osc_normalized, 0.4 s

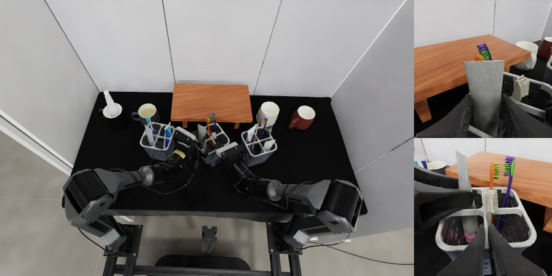R 295 -54 142, 84 43 -33, 46 -89 0, 3. L 341 15 149, 81 -53 -26, -54 -84 2, 34. Camera -95 10 883, 50 -2 -87, -1 -100 2

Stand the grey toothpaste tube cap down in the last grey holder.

[0.000, 0.000, 0.000, 0.000, 0.000, 0.000, 0.94, 0.002, 0.000, 0.004, 0.003, -0.001, 0.003, 0.37]
